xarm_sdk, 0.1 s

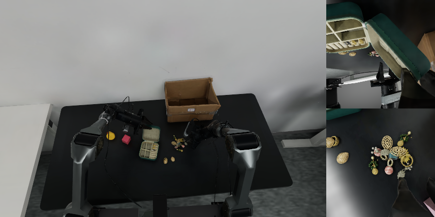R 370 -186 46, 18 42 -89, 89 -46 -4, 34. L 430 35 110, -6 -78 -62, 96 -21 18, 19. Camera -80 -5 1050, 55 -4 -83, -5 -100 1
right.set_servo_cartesian([369.8, -185.6, 45.7, -177.7, -26.9, 61.6])
right.set_gripper_position(289)
left.set_servo_cartesian([430.3, 34.7, 109.8, 163.6, 49.8, 64.8])
left.set_gripper_position(164)

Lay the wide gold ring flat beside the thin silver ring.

right.set_servo_cartesian([373.0, -176.1, 44.7, -177.3, -27.8, 62.4])
right.set_gripper_position(293)
left.set_gripper_position(117)
